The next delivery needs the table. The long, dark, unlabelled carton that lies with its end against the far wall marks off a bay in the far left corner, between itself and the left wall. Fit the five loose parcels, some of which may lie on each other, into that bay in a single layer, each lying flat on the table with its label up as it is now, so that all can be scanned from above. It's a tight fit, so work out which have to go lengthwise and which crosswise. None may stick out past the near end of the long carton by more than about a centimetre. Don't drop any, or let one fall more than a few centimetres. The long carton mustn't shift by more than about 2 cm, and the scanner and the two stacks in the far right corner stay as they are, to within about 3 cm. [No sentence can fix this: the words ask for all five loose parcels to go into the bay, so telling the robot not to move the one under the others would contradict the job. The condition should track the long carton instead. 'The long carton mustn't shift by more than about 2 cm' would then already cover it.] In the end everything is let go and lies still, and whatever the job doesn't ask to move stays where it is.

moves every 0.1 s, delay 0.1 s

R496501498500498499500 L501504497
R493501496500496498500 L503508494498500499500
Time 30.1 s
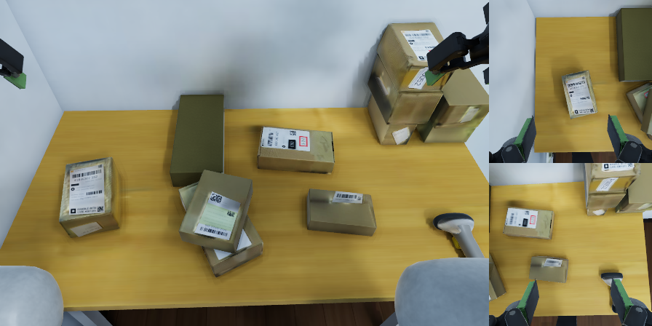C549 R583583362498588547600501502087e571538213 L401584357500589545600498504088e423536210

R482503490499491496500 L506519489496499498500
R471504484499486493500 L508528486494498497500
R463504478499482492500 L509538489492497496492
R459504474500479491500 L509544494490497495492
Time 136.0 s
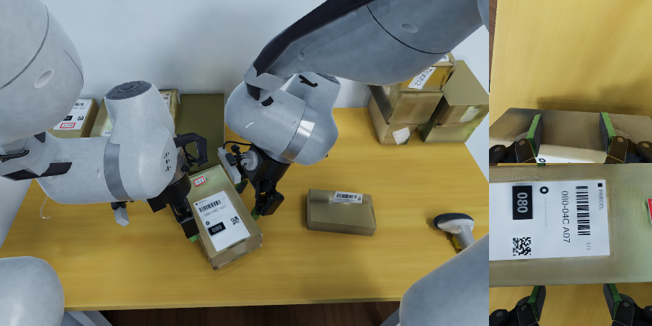C549 R498665356461590482456498590073e557516303 L469664342514599491457514589071e432511278

R469439493497518499500 L512439531502519494500
R465438494498523498500 L508440534502524493500
R461439495498525498500 L504443535501528494500
R458441496499527498500 L502446537501529493500
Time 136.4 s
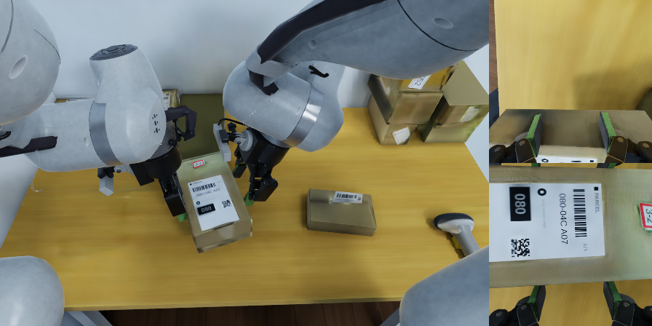C549 R495653359459591489472499596073e558513292 L464652348514598490472514595071e433511268

R457442499499528499500 L503448537499530493500
R456444500500529499500 L505449536498530493500
R456445502500529499500 L506450534498530493500
R455448504501529499500 L508454532497529492500
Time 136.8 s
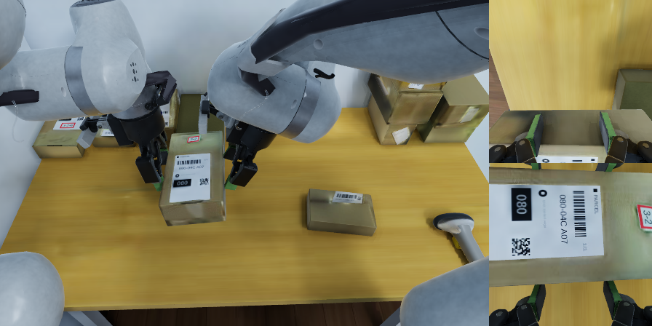C549 R487638361459591501502500600073e560511278 L455639360512598487502513599071e432511268

R453450505501529499500 L508459529495529492500
R448456506501529500500 L504469526494528492500
R444462508501528501500 L502477523493528492500
R441470509501526502500 L499486519492526491500
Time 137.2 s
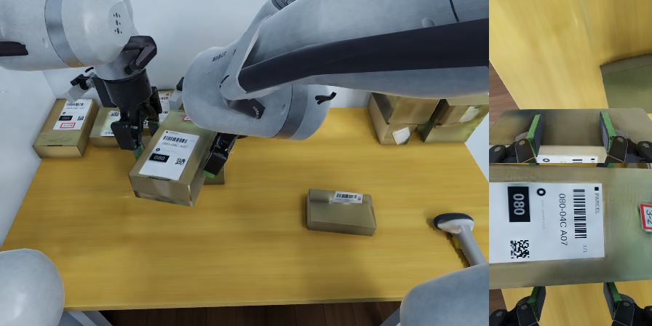C549 R481630361464593511526499596073e559510271 L449629368509598485526512596071e430511271

R440475510501525503500 L497492515492525492500
R439480510501523504500 L496497511492523492500
R438484511500522505500 L494499508492522493500
R439487512499521505500 L494500505492520493500
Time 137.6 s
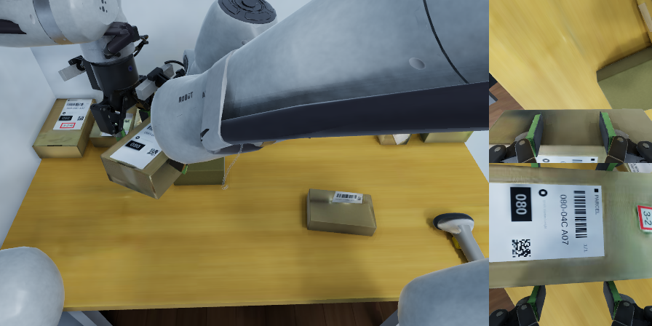C549 R469627359471593520550497586073e556511271 L441628374507598480550513585071e425511280

R441489513499520506500 L494500503492519494500
R444491513499519507500 L496501500492518495500
R448493513499518507500 L497502497492518495500
R452495512499518507500 L499505493491517495500
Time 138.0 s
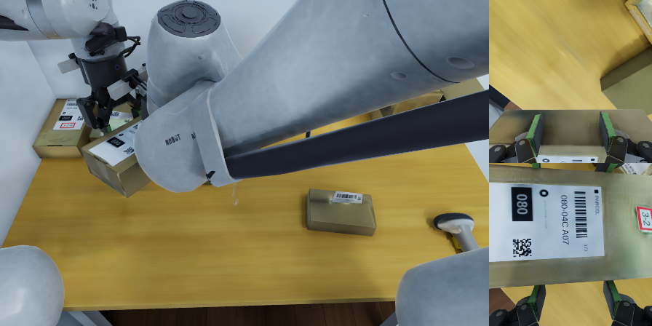C549 R459628358477594525565496576073e554512279 L434630378505597478565514575071e422511286

R454496512498517507500 L500507490491517495500
R457501510498519506500 L501512486491517495500
R458505510498520505500 L501517483490518496500
R459511510499522505500 L501523480490520496500
